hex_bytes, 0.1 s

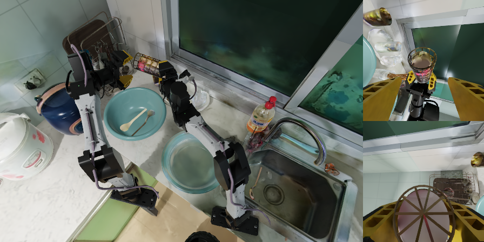R -85 602 601, -38 -14 92, -11 99 10, 61. L -207 568 574, 71 25 67, 20 -97 15, 86. Camera 981, -1 86 51, 100 1 0

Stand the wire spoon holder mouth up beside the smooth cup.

800800800800800800CB87FD7D28897F48057EF113
